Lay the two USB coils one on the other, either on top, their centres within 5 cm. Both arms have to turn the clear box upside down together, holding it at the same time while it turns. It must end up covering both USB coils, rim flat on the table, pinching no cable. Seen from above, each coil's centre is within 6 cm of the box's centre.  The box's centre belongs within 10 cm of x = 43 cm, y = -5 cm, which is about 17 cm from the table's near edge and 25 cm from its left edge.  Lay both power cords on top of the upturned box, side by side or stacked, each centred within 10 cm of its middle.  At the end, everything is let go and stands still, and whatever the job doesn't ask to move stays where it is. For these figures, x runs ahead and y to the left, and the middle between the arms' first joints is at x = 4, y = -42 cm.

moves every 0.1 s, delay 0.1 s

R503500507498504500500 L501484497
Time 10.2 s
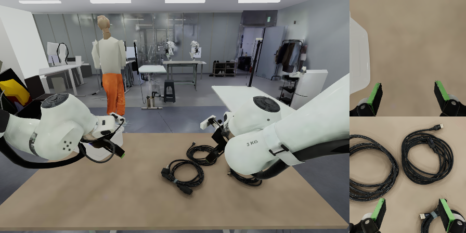C524 R543614394480585548575482564083e593504273 L436615399518586549586511449083e388505274

R506501513495509501500 L501468495
R511501524492514501500 L496448494
R513501529490517501500 L490443496498499500500
R516501534488521501500 L475448506497497499500
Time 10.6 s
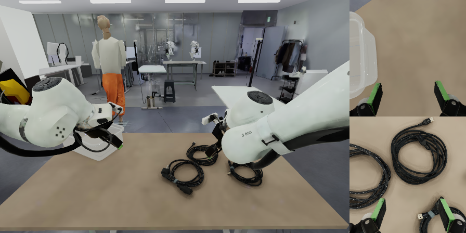C524 R546615400485589544584488553083e591504278 L435599398518585549586511450083e385506265

R516501536487523502500 L464456514496497499500
R514501533489520502500 L454468522496496499500
R512501529490517501500 L453474524496496499500
R509500520493513501500 L452477527496496499500
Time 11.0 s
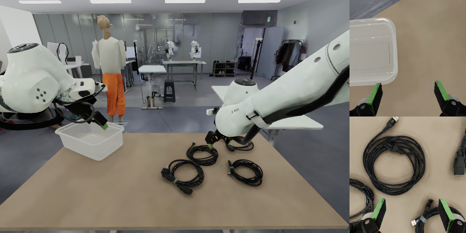C524 R553616413494595531597498526083e588505291 L419582404516587546589507455083e381507261

R507499516494509500500 L452477527496496499500
R504499507498504500500 L452476526496496499500
R501500502 L452476526495496499500
L452477526495496499500
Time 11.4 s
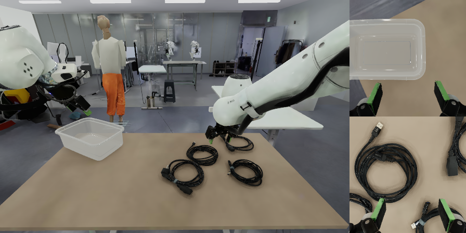C524 R555616419496597525599500515083e588507298 L398572415515589543592504461083e381506268

L453476527496496499500
L464481521497497499500
L472485515497498499500
L488493507
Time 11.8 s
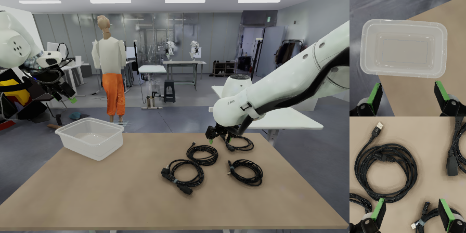C524 R555616418496597526599500515083e588507298 L380564425513591539594501466083e382505279

L496497502
L502501499
hold
hold
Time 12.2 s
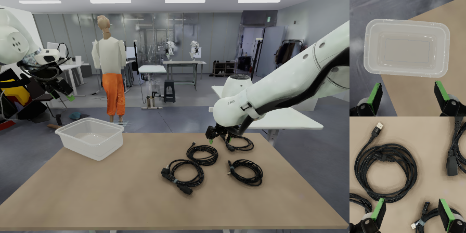C524 R555616418496597526599500515083e588507298 L378563426513592538594500466083e383505282

hold
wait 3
R500515504500499500487
R500530509500499500487
R500541513500499500489
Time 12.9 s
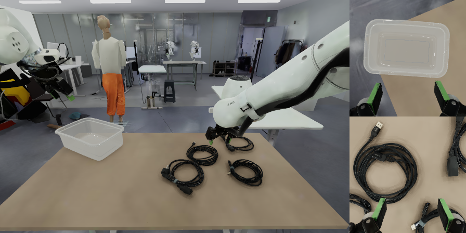C524 R555619419496597526599500516077e588507300 L379563426513591538594500466083e383505281

R500539514
R499526510
R499520508
R499514506500499500460
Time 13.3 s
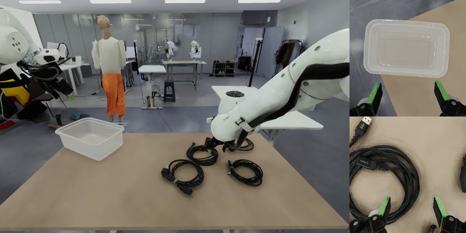C524 R555633423496597526599500517070e587511310 L379563426513591538594500466083e383505281

R500512505500499500460
R500506503500500500460
R500501502500500500460
R500499501500500500460
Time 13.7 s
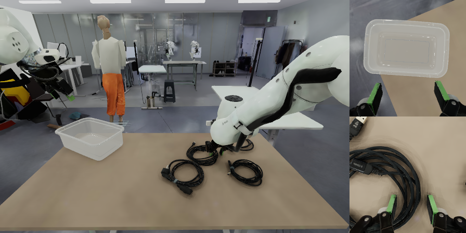C524 R555637424496597526599500517046e586513313 L379563426513591538594500466083e383505281

R500500501499500500460
R501501500499500500467
R501501500499500500469
R501490501500500500469
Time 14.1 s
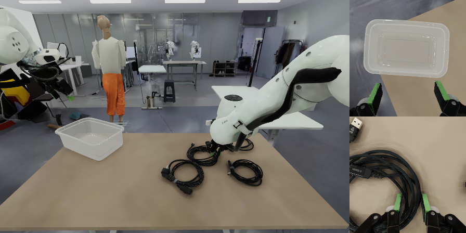C524 R555637424496597525599500517031e586513313 L379563426513591538594500466083e383505281

R501479501500500500469
R500465500
R499461498
R499469499
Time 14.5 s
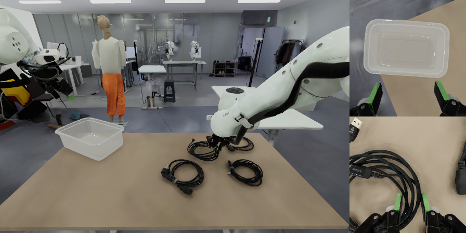C524 R555627425496597526599500517031e587511309 L379563426513591538594500466083e383505281

R500477500
R499490500
R499496500
hold
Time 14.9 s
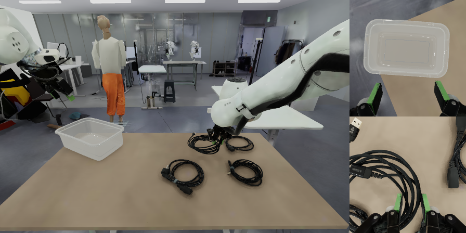C524 R555620424496597526599500517031e587509305 L379563426513591538594500466083e383505281

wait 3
R482500494500497500490
R464500488500495500490
R445501480500493500490
R443501479500492500490
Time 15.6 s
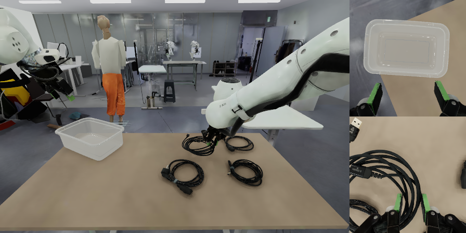C524 R544620421494597525597500523031e585509304 L379563426513591538594500466083e383505281

R442501479500492500490
R441501480500492500490
R440502480500492499490
R441502480500492499490
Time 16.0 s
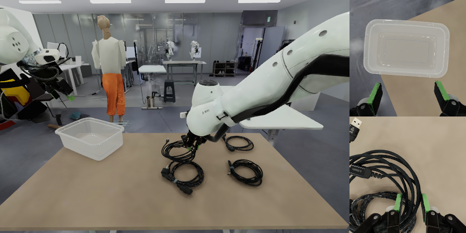C524 R519620412491597524594500535031e581510304 L379563426513591538594500466083e383505281

R442501481500492500490
R441501481500492500490
R441501481500492499490
R440502480500492499490
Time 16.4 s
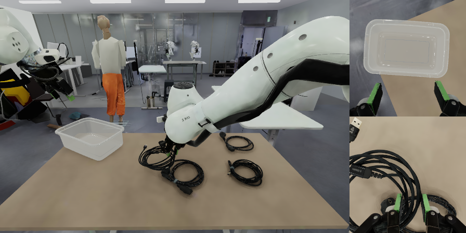C524 R494621403487597523588500547031e575512307 L379563426513591538594500466083e383505281

R441502481500492500490
R442501482500492500490
R441501481500492499490
R439501480500493499490
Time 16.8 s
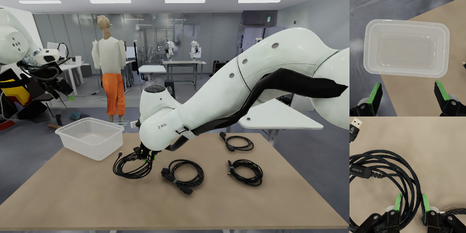C524 R469622394484597521581501558031e566518312 L379563426513591538594500466083e383505281

R439501481501493499490
R440501482501492499490
R440501481500492499490
R440501481500492500490
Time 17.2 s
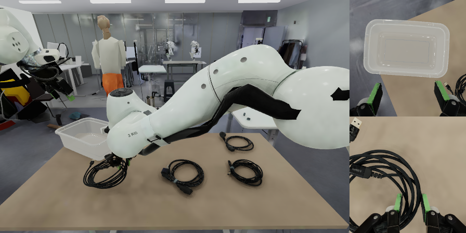C524 R443622385482597519574500568031e554527316 L379563426513591538594500466083e383505281

R456513488500494500490
R472525493500496499490
R490530500
R495524502
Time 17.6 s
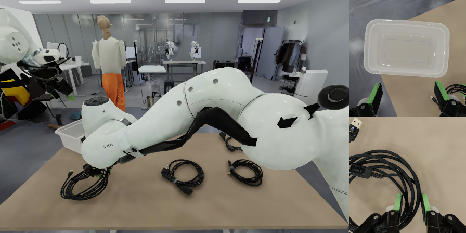C524 R427629379481597516568501573031e544537319 L379563426513591538594500466083e383505281

R500515501
R501512501
R500507500501500500527
R499504500501500500527
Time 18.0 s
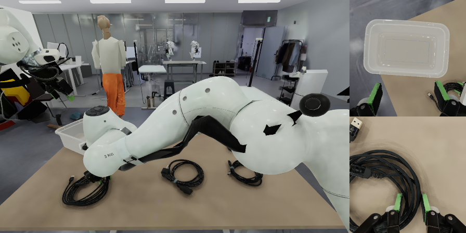C524 R427636380481597516568501574031e542540320 L379563426513591538594500466083e383505281

R499500500501501500527
R500500500501501500521
R500500500501500500513
R501501500501500500505
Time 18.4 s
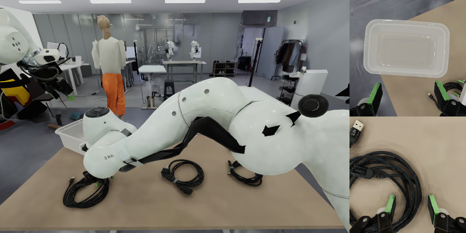C524 R426636380481597517568501573056e542540320 L379563426513591538594500466083e383505281

hold
hold
hold
hold
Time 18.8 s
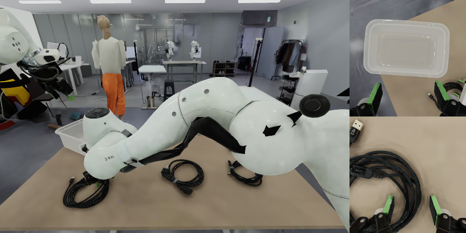C524 R427636379481597518568500573058e543539319 L379563426513591538594500466083e383505281

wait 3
R502483500
R504466500
R526460500499501499525
R545468499499502499525
R561486501499503500523
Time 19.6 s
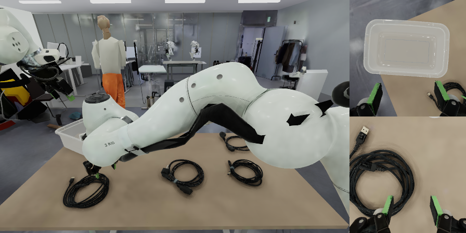C524 R433624380482597519569499572064e548532316 L379563426513591538594500466083e383505281

R562494498499503501514
R562500497499502501506
R561498499500502501500
R562496499500503501500
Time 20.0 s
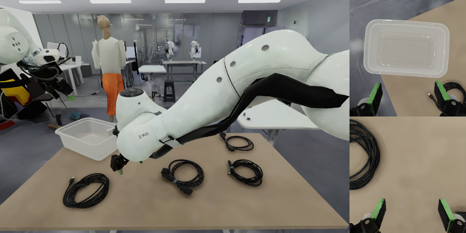C524 R459621381483597519573499569083e563517308 L379563426513591538594500466083e383505281

R561496498499503501500
R561497498499502501500
R561497499500502500500
R561496500500503500500
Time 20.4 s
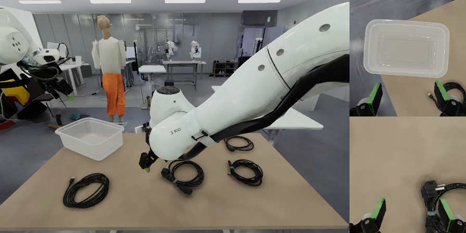C524 R485619381483597520576500565083e575509297 L379563426513591538594500466083e383505281

R561496499500503500500
R561497500500503501500
R561497500500503501500
R560497500500502501500
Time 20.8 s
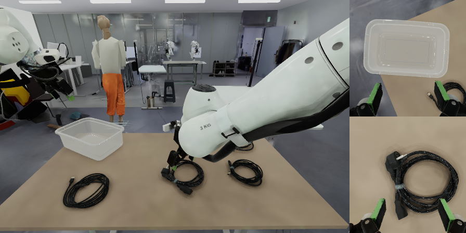C524 R511618382485597521580500560083e585505283 L379563426513591538594500466083e383505281

R560496500500502500500
R561497499500502500500
R561497499499503500500
R561496500499503500500
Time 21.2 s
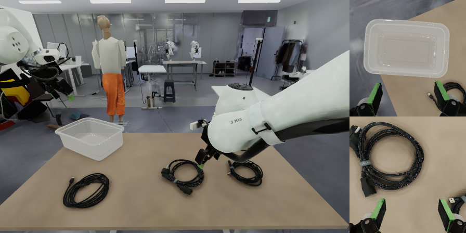C524 R537616382485596522582500557083e592504272 L379563426513591538594500466083e383505281

R561496501500502500500
R560496501500502500500
R560497500500502500500
R548497501499502500500
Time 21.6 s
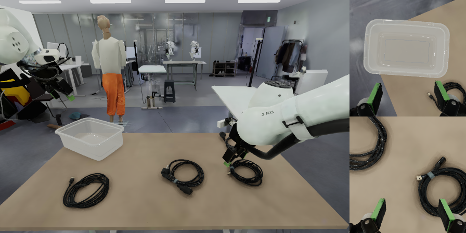C524 R563615383486596522585500553083e597505263 L379563426513591538594500466083e383505281

R536497500
R515499500
R504499500
hold
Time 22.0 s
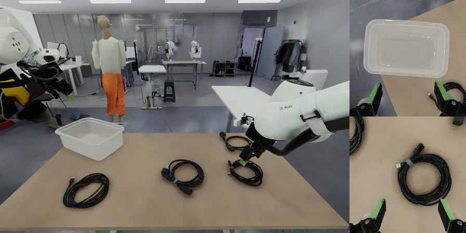C524 R576614383486597522586501551083e599505260 L379563426513591538594500466083e383505281

hold
hold
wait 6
R493515499500501500483
R485531497500501500483
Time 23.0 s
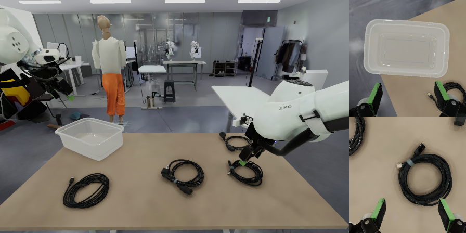C524 R575614383487597522586500551082e598505262 L379563426513591538594500466083e383505281

R482543500501501500485
R486541504501501500494
R493531506
R494525506
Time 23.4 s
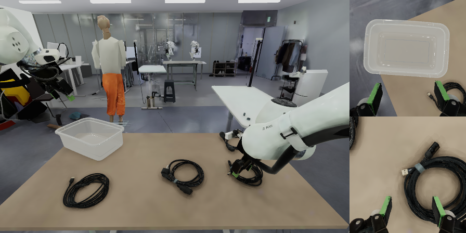C524 R570630383488597522586500550066e595504273 L379563426513591538594500466083e383505281

R496516505501500501460
R497512504501500501460
R499505502501500501460
R499501501500500500460
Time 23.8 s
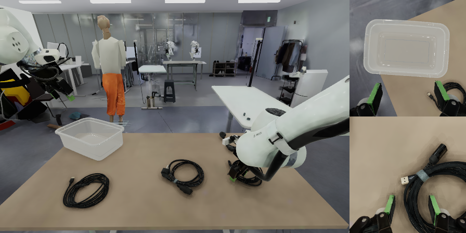C524 R568637384487597522587500550051e593504281 L379563426513591538594500466083e383505281

R500499500500500500460
R500500500500500500462
R501501499500500500471
R501501499500500500475
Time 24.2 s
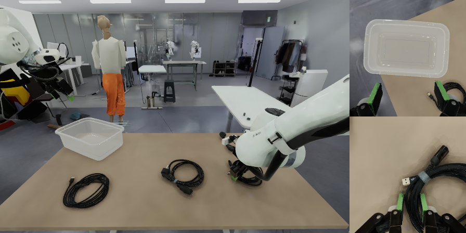C524 R568637385487597522587500550024e593504281 L379563426513591538594500466083e383505281

R501490499500500500476
R501479499500500500476
R500465499
R499460500
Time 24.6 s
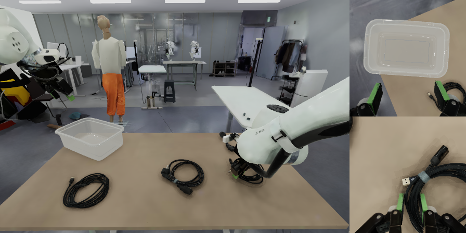C524 R568632385487597522587500550024e594504277 L379563426513591538594500466083e383505281

R499467500
R500475501
R500488501
R500495501
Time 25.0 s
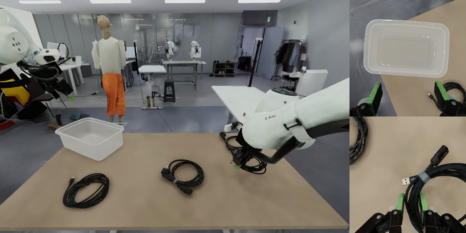C524 R568620384487597522587500550024e597504267 L379563426513591538594500466083e383505281

hold
hold
hold
hold
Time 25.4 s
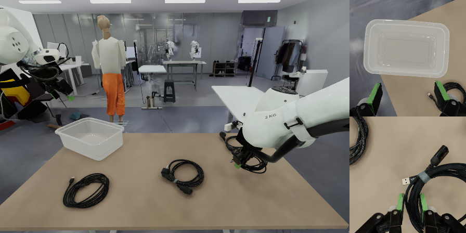C524 R568620384487597522587500550024e597504267 L379563426513591538594500466083e383505281

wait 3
R482500497500497500490
R464500493500494500490
R444499490500492501490
R439500490500492501490
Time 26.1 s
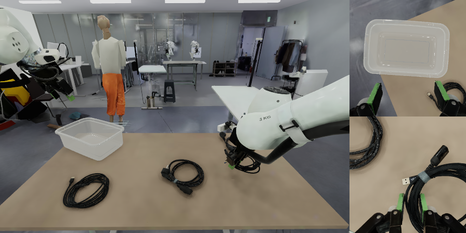C524 R558619382486597522583499555024e596504268 L379563426513591538594500466083e383505281

R437500491500492501490
R437500490500491500490
R438499491499491500490
R438499491499491500490
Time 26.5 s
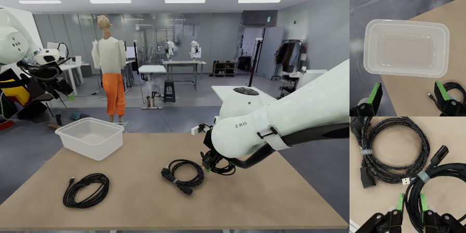C524 R532619378483597520575499566024e592504272 L379563426513591538594500466083e383505281

R438500490499491500490
R439500490500492500490
R439500490500492500490
R438500491500491500490
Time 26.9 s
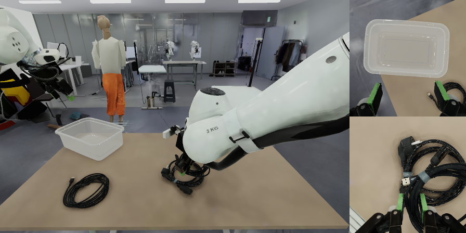C524 R506618373481597518566499575024e586504280 L379563426513591538594500466083e383505281

R438500491499491500490
R438499491499491500490
R438499491499491500490
R438500491500491500490
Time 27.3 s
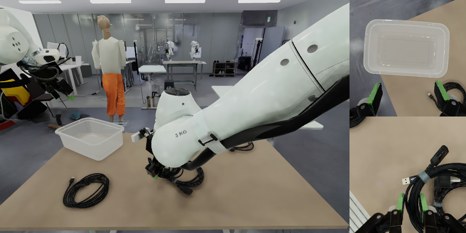C524 R480618369478596514554500584024e577507291 L379563426513591538594500466083e383505281

R438501491500491499490
R438500490500492499490
R438499490499492499490
R438499491500491500490
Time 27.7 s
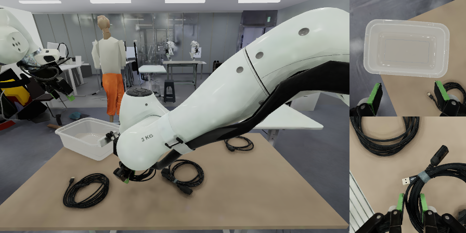C524 R454618364476596511543500590024e565514301 L379563426513591538594500466083e383505281

R438500491500491499490
R437501491500491499490
R437500490499491499490
R438499491499491500490
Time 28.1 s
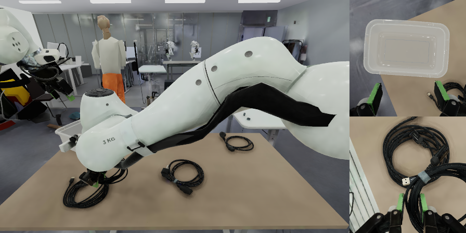C524 R428617360475596508530500595024e551525309 L379563426513591538594500466083e383505281

R456513494500494499490
R472527497500496499490
R490531500
R496524501
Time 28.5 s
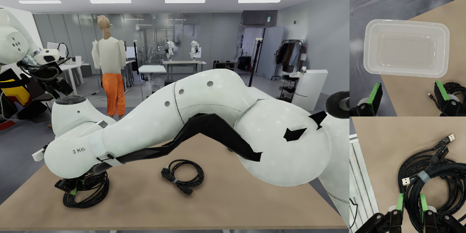C524 R412624357475597505523500597024e539538313 L379563426513591538594500466083e383505281

R500515500
R499513499
R499509500501500500527
R500505500501500500527
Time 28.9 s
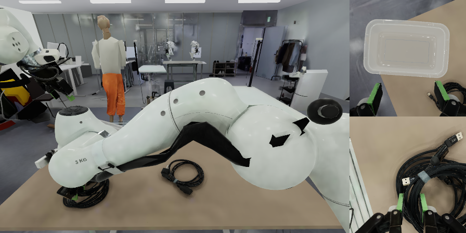C524 R412630357475597505522500597024e538540314 L379563426513591538594500466083e383505281

R500503499500499500527
R501503499500500500520
R500502499500500500512
R500502499
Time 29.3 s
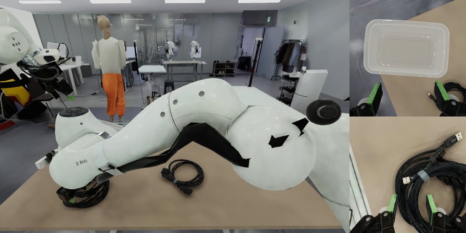C524 R412631358474596506523500597049e538541314 L379563426513591538594500466083e383505281

R500502498
R500502499
hold
hold
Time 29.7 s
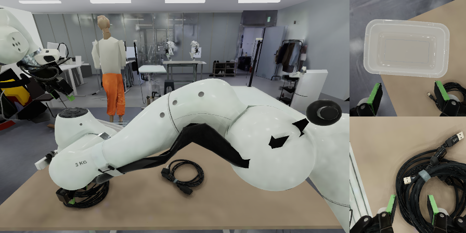C524 R412631357475597506523500597051e538540314 L379563426513591538594500466083e383505281

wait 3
R500482500
R500465500
R507444498498502501500
R513439496496505502500
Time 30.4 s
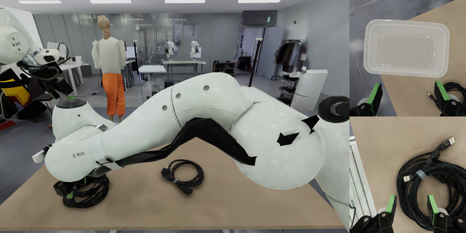C524 R412621357474596506523500597051e540537313 L379563426513591538594500466083e383505281

R530452495491513507500
R544468491486519511500
R556479490484523515500
R558478488484525516500
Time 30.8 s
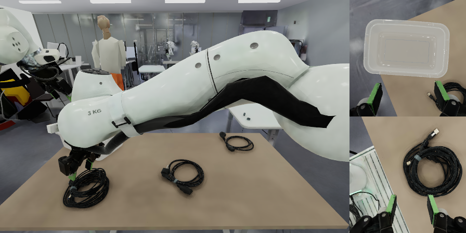C524 R424602356463593498543519588051e555522307 L379563426513591538594500466083e383505281

R556477488483525517500
R554479490483524517500
R552482498483524517500
R550482502482524517500
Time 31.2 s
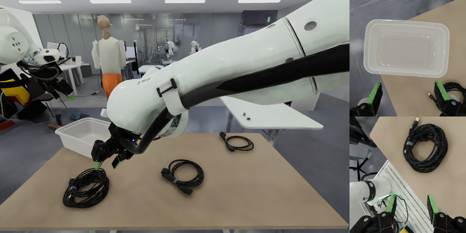C524 R447593353440580495563551558051e575507290 L379563426513591538594500466083e383505281

R542486513483523519500
R536490523484522520500
R518501540486520521500
R504508550488518522500
